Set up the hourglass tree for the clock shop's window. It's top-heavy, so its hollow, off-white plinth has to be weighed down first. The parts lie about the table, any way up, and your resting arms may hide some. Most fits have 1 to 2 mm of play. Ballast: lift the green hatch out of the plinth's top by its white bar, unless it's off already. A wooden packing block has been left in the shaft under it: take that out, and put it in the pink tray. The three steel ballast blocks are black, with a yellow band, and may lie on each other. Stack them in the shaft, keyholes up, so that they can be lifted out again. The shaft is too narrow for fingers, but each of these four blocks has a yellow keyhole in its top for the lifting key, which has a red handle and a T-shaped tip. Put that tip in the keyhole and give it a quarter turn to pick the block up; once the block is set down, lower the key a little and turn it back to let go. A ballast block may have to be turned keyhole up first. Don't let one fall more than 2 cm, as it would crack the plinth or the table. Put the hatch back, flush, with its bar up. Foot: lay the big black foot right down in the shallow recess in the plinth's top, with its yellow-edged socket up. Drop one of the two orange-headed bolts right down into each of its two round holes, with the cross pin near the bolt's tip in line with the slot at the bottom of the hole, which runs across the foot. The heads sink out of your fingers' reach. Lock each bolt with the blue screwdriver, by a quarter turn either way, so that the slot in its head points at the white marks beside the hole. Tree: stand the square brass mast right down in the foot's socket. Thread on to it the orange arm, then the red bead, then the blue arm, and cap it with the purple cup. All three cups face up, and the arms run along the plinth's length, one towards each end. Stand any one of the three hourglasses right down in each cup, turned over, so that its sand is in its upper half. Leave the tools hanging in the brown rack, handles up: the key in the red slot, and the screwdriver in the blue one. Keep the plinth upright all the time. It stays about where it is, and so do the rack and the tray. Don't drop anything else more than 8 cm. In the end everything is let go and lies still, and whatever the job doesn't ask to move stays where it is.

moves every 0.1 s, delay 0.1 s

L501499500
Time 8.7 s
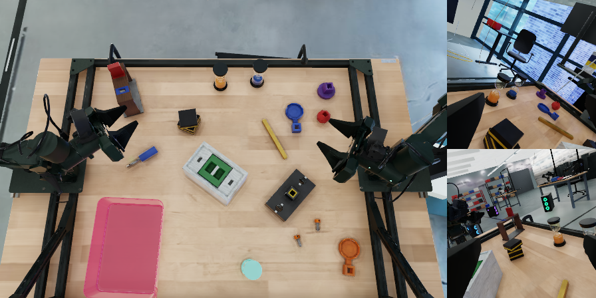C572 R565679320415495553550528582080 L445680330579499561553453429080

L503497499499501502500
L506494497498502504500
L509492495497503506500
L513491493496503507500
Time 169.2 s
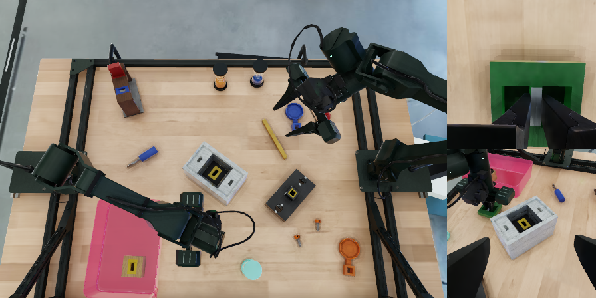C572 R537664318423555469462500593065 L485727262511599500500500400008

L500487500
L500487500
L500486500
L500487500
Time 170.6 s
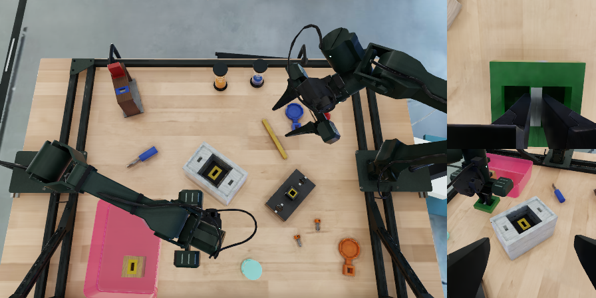C572 R536664318423555468461500592065 L486719262511599500500500400008

R470530506497485505500
R469536507497484506500
R473539508496484507500
R479538506496486508500
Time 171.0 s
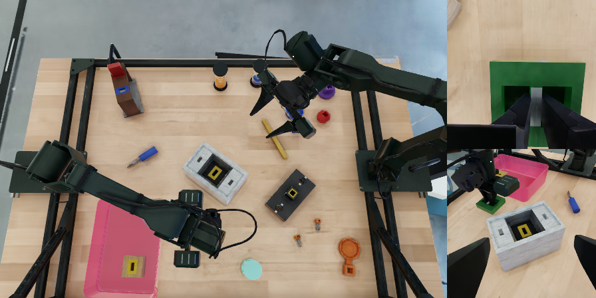C572 R525677321427548451444500583065 L486719262511599500500500400008

R484532505496489508500
R491520502498494505500
R497508501499498502500
hold
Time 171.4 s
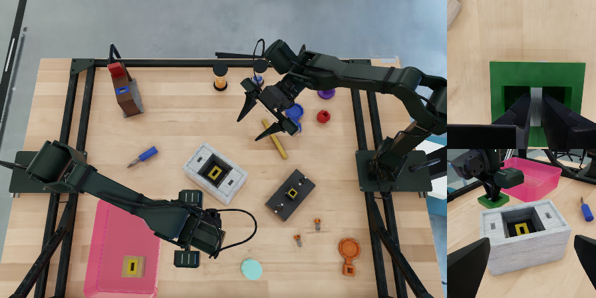C572 R519688322430539440434499575065 L486719262511599500500500400008

hold
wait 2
L501495503500497500493
L505482511501488499493
L509467520501479498493
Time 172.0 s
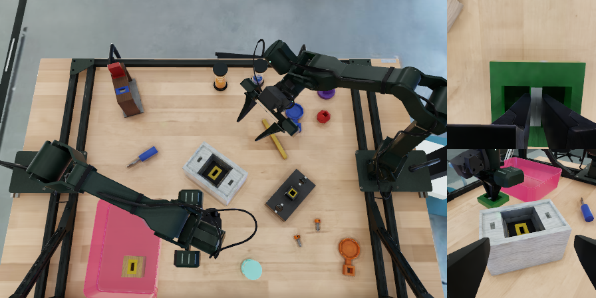C572 R519688322430539440434499575065 L486717263511599501503500400008

L510458526500474497493
L506460525500475497493
L502473517500483498493
L501488507500493499493
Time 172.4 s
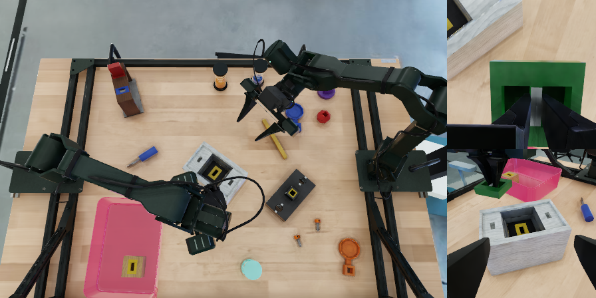C572 R519688322430539440434499575065 L490703272514599506535501406008

L500497502
hold
hold
hold
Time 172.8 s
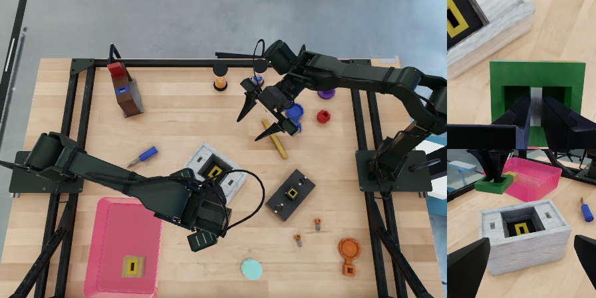C572 R519688322430539440434499575065 L490701273514599507538501408008

L504500508500495500493
L514500528501483499493
L522500552501470497493
L523499566501462496493
L518499564501464496493
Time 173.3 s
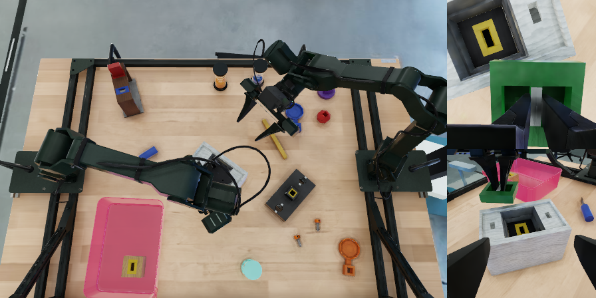C572 R519688322430539440434499575065 L496701287514598512562501421008

L511500545501475498493
L504500519501490499493
L500500503
hold
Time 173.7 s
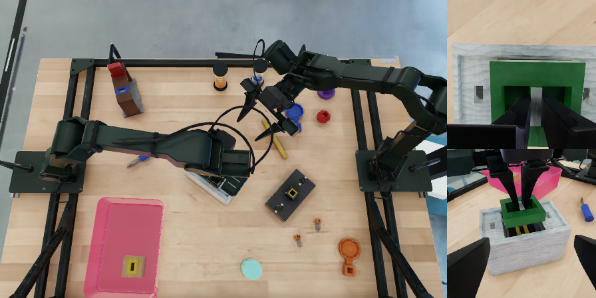C572 R519688322430539440434499575065 L500701302512598518582500442008

hold
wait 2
L500503500498500502493
L500505500497500503493
L500506499496500503493
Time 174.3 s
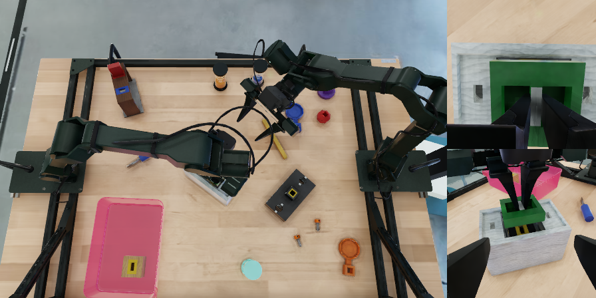C572 R519688322430539440434499575065 L499701302511598517582500442008

L500505499496500503493
L501505499498500502493
L500504500
L500503500
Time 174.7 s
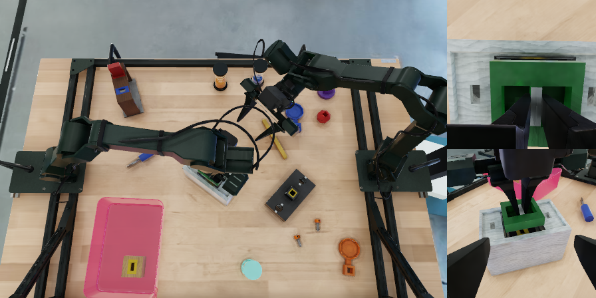C572 R519688322430539440434499575065 L499703302508599513582501442008

L500503500
L500503500
L500504499
L500504499
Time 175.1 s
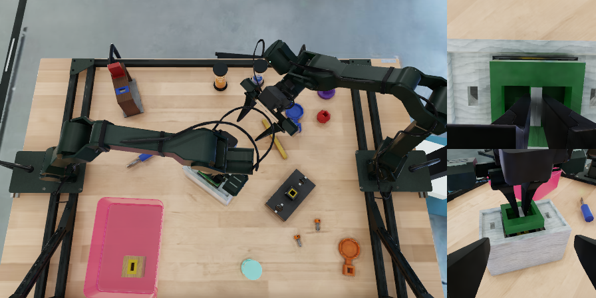C572 R519688322430539440434499575065 L499705302508599513582501442008

L500503499
L500504500
L500504500
L500505500
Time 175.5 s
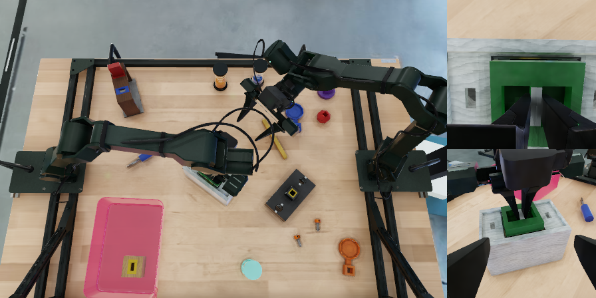C572 R519688322430539440434499575065 L499706302508599513582501442008

L500504499
L500504499
L500503500
L499505500
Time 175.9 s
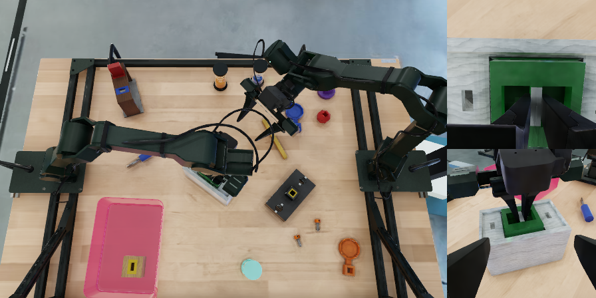C572 R519688322430539440434499575065 L500707302508599513582501442008

L500504500
L500503500
L500503500
L499504500
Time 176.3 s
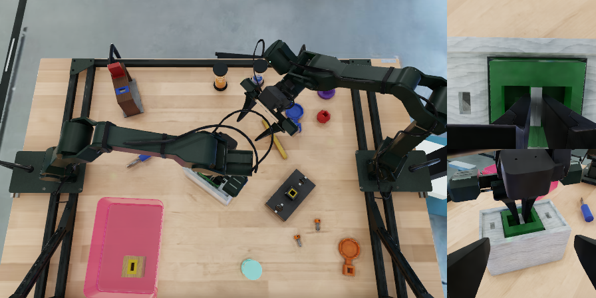C572 R519688322430539440434499575065 L499709302508599513582501442008

L500503500
hold
hold
hold
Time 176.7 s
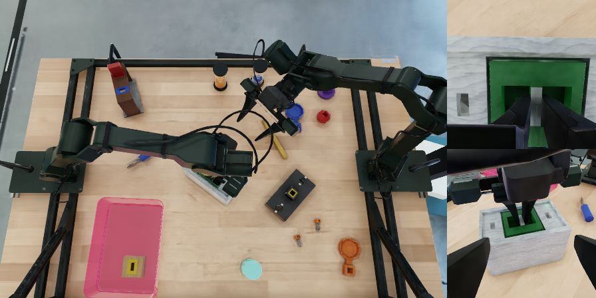C572 R519688322430539440434499575065 L499709302508599513582501442008

hold
L500500499499500500514
L500501500500500500512
L500500500500500500510
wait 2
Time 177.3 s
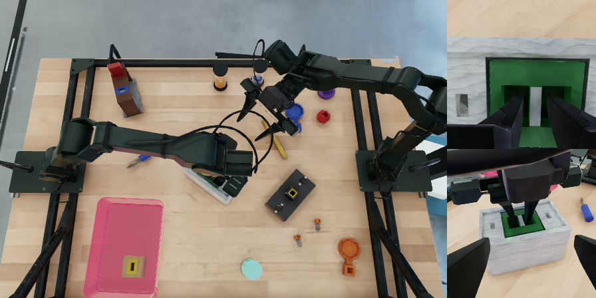C572 R519688322430539440434499575065 L500710302508599512582501442019

hold
L499496499
L499492499
L499489499
L499488498
L498487498500500500536
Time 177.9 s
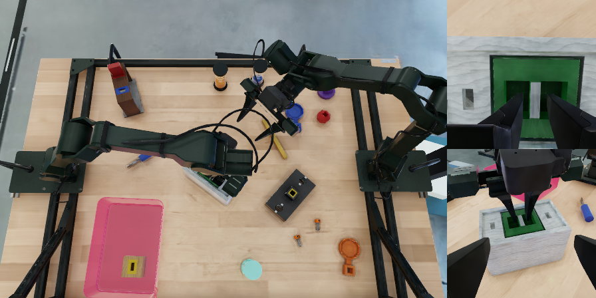C572 R519688322430539440434499575065 L499707301508599512582501442019

L498487498500500500536
L498487498500500500524
L498486498500500500506
L499492499
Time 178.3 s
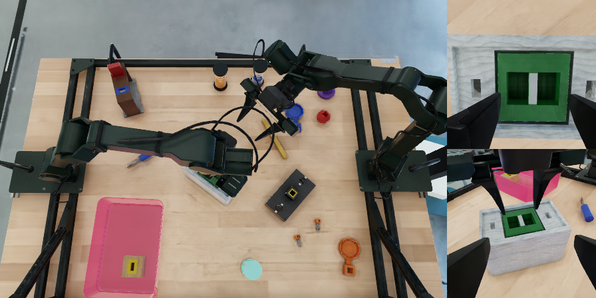C572 R519688322430539440434499575065 L499701301508599512581501442054

L500497499
hold
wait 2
R503503494501499498500
R513510476504498494500
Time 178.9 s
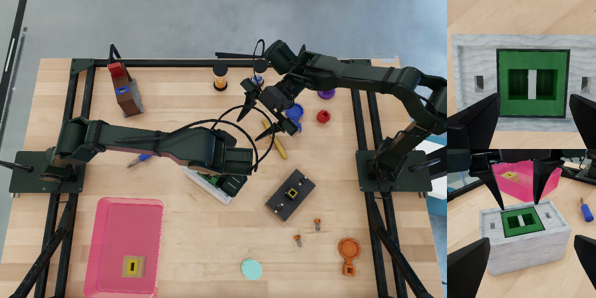C572 R520688322431539440434499575065 L499700300508599512581501442055

R529521457508497488500
R545531445511497484500
R558539445514496483500
R565544454516496483500
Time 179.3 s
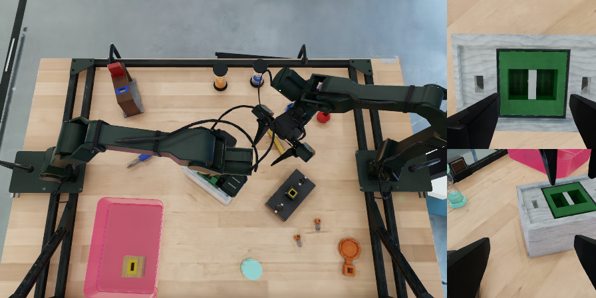C572 R533697305441557442431501572065 L499700300508599512581501442055

R563543466517496486500
R553537479514496489500
R534524490509498493500
R515510497504499497500
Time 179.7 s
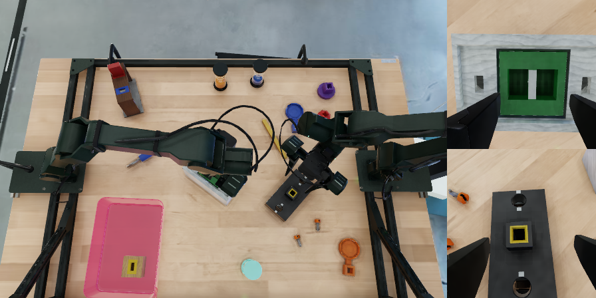C572 R556712293456577453427500568065 L499700300508599512581501442055

R503502499
hold
hold
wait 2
R498504498500500500488
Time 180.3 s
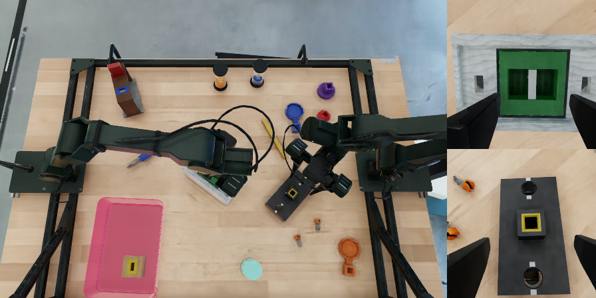C572 R558714292458579455426499567065 L499700300508599512581501442055

R495507496500500501488
R495510495500500500493
R495510495
R495511495
